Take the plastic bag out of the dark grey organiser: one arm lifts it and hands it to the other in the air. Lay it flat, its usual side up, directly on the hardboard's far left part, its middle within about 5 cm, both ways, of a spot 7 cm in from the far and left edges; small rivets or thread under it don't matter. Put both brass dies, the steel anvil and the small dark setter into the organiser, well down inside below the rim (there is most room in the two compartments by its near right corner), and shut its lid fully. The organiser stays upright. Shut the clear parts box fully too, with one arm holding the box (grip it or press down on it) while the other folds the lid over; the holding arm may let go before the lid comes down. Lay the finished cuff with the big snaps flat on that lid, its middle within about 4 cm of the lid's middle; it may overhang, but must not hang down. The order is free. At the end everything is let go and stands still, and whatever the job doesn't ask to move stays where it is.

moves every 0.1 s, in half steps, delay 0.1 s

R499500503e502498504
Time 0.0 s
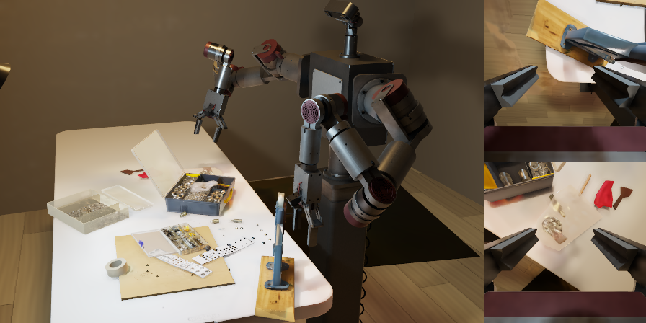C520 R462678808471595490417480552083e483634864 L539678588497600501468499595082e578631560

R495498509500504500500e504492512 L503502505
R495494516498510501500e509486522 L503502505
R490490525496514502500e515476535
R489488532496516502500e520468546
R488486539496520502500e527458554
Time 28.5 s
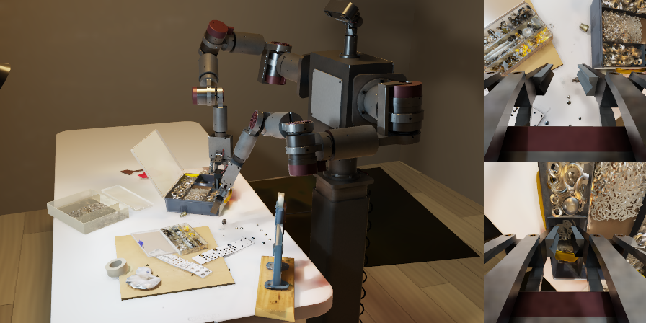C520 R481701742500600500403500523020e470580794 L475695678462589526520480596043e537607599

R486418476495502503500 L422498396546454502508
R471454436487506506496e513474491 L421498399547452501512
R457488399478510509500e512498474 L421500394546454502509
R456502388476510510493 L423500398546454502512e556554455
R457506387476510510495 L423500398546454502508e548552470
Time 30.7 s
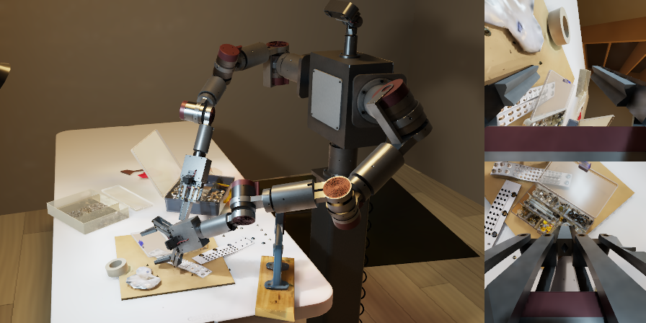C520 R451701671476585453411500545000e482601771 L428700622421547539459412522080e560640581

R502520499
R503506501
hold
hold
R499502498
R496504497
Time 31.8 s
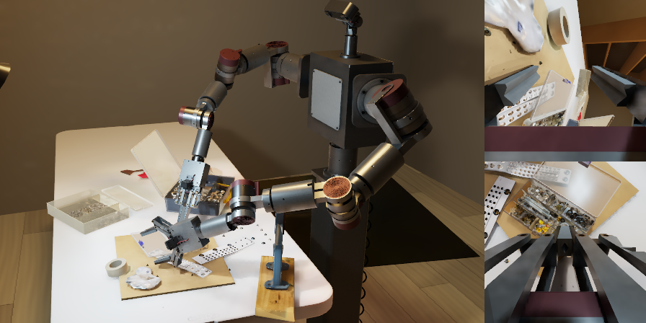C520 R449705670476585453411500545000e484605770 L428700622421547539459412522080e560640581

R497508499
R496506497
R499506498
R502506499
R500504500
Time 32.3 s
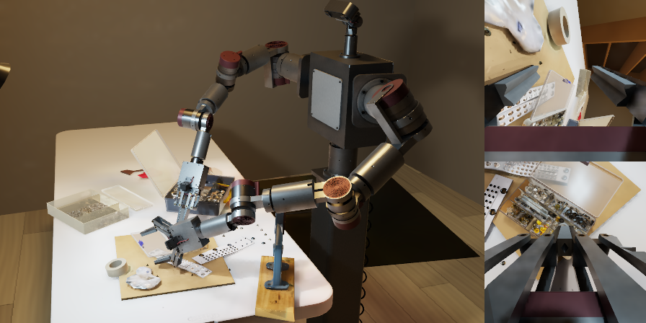C520 R449706670476585453411500545000e485607769 L428700622421547539459412522080e560640581

R500504500
R500504500
hold
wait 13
L497510499
L493518499
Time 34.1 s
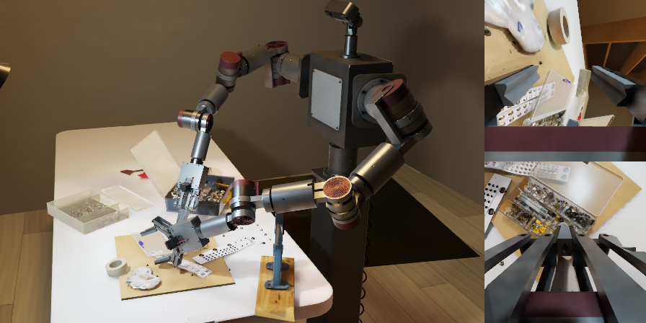C520 R449706670476585453411500545000e485607769 L428701621421547539459412523080e559640582

L491516513
L488510521
L489494528
L500500500
L500500500
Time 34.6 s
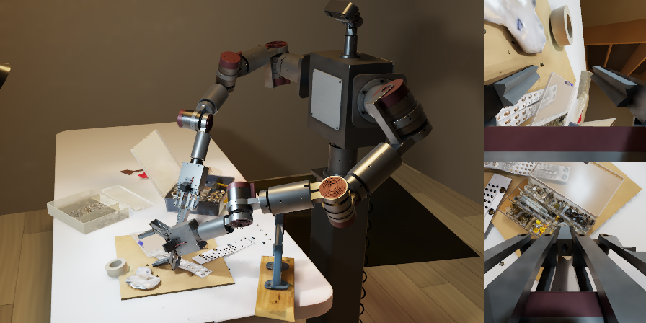C520 R448706670476585453411500545000e485607769 L427703623421547539458412522081e558641585

L497502499
L498500505
hold
hold
L497498508
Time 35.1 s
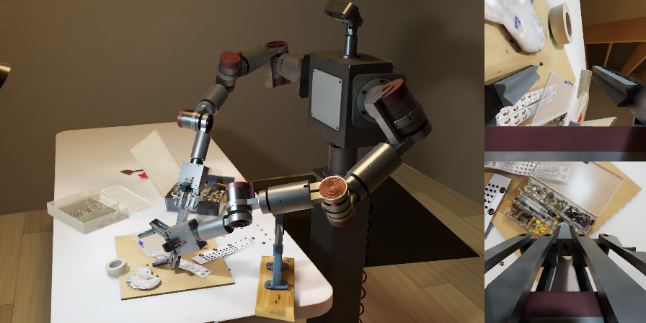C520 R448706670476585453411500545000e485607769 L426703623421547539458412522081e557641585

L496496515
L495486518
L496476520
L500476513
L500478509
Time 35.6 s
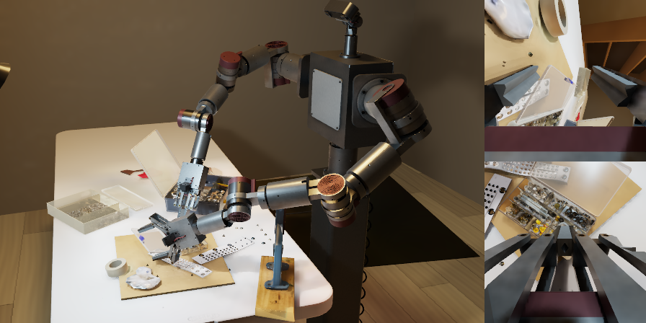C520 R448706670476585453411500545000e485607769 L426700628421547540458412520081e556639585

L499488503
L499494498
hold
R500502500
hold
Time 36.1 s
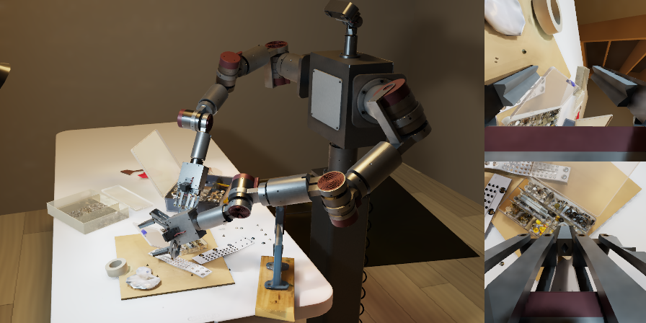C520 R448706670476585453411500545000e485607769 L426698628421547540458412522081e556636582

hold
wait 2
L503490505495510503500
L505478511490520503500
L519464524484536508500
L530452539474554515500
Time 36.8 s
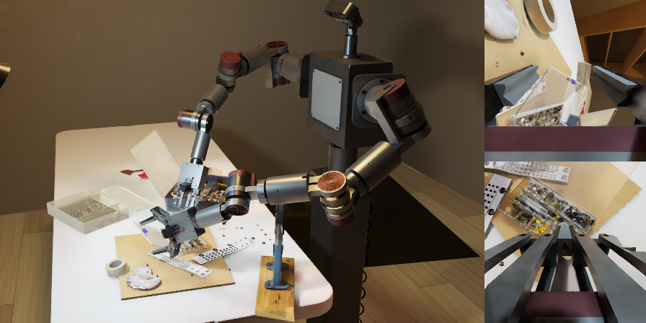C520 R448706670476585453411500545000e485607769 L428695630425548545464413534081e556636583

L540458540469556522500
L543466541463554529500
L545484531459548534500
L544490525457544539500
L546500517454542543495
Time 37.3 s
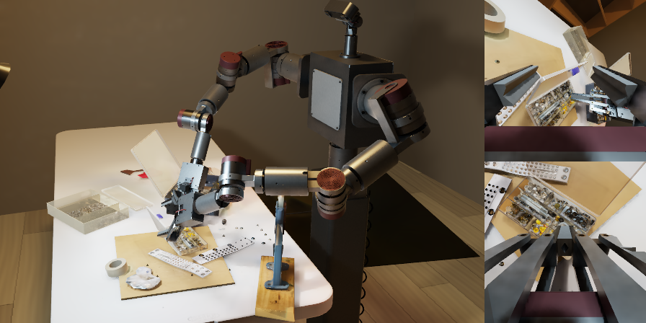C520 R448706670476585453411500545000e485607769 L439686641440551562519434572081e556635581

L546508511453540545495
L544516503455538545489
L544520498453538545491
L539524494452538544486
L538526490454538543490
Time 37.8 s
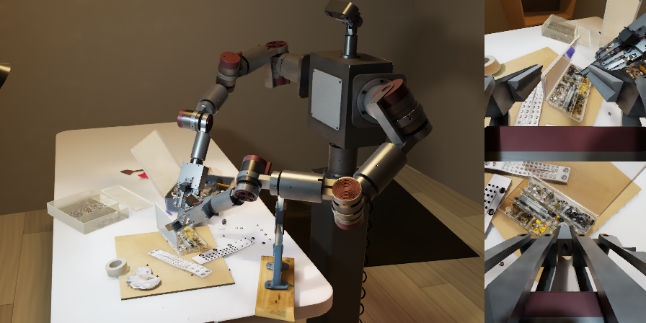C520 R448706670476585453411500545000e485608769 L450689642441552562567489574066e564638575

L530524488452538539486
L521522483449538536491
Re498512505 L505510482445540534492e487490502
Re498512505 L492504484443540528500e470480508
R501486511 L490498498442544527500
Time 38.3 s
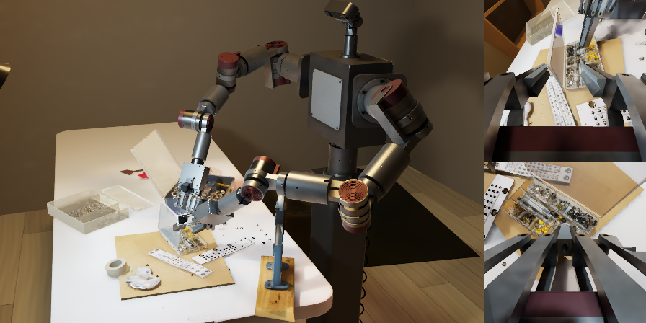C520 R449706669476585452411500545000e485607770 L454694638444561556583539540051e566637573

R508468516 L495498507444546526500
R527442531504496500514 L508506516445548525504
R539422543511492499507 L520514523446550522500
R571434545522480496517 L525522523449552519500
R596452544531474491511 L527528522451552518500
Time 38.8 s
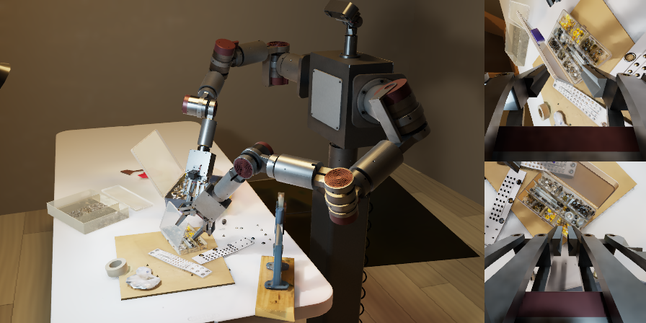C520 R458697679481589459409499541009e480596774 L457696641452576544574562474053e558631575

R613466542535472489524 L529516510465540515500
R614470542535472489517 L531504500479530512500
R588504528525478492515 L522494478496502500500
R561538515515486495507 L514488464509474487500
R532548506507492496500 L499494462516452479500
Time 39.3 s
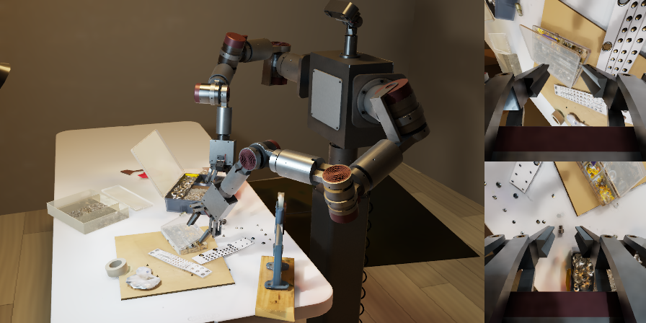C520 R483695691496599485402499520037e487591767 L464698641455581537561558447053e557629575

R513544498 L488502461522438473500
R504522494 L485504465524436472505
R502502495 L486504467523436471505
R501496493 L486504467523438471505
R501496493e496516504 L485504470526436471500
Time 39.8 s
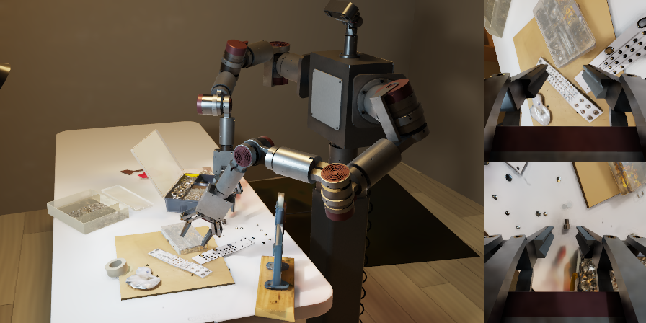C520 R485703693497599487402500518038e489597765 L461699631457586529590543505057e556628577

R499496494e494516505 L485504470526434471500
R498496496 L484504468523436471500
R498496496 L485502470522438473505
R498496496 L485502474523440475505
L488502481517460480500
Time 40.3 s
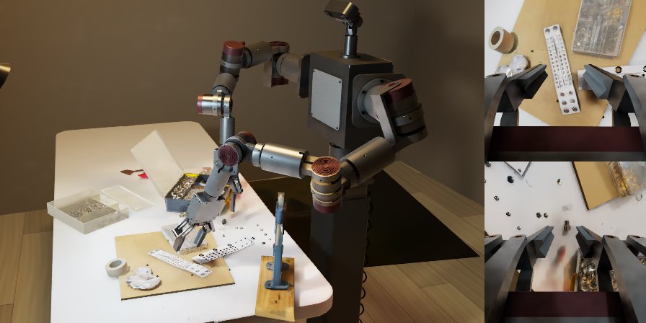C520 R485702692497599487402499517038e489598765 L457701621464590525574511566061e550626582

L492500488510474488500
L496498497504488496500
hold
hold
hold
